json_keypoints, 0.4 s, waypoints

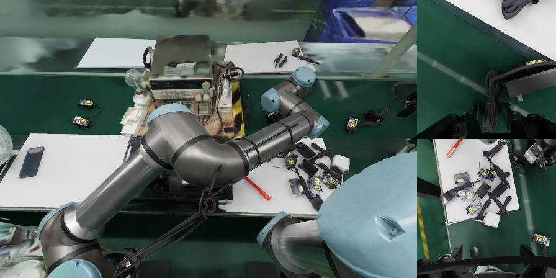R 391 -558 309, 0 0 -100, 98 -17 0, 88. L 654 -307 11, 17 5 -98, -49 87 -4, 40. Camera 73 -3 755, 53 1 -85, 2 -100 0
{"right": {"points": [390.8, -557.7, 428.8, 337.9, -548.5, 308.8, 443.8, -567.2, 308.8]}, "left": {"points": [633.6, -312.5, 128.7, 638.8, -280.5, 9.3, 668.6, -333.0, 11.8]}}

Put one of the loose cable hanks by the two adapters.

{"right": {"points": [390.7, -557.6, 428.8, 337.8, -548.6, 308.7, 443.8, -567.2, 308.8]}, "left": {"points": [634.0, -313.1, 133.2, 640.5, -283.6, 13.8, 668.0, -331.9, 16.3]}}
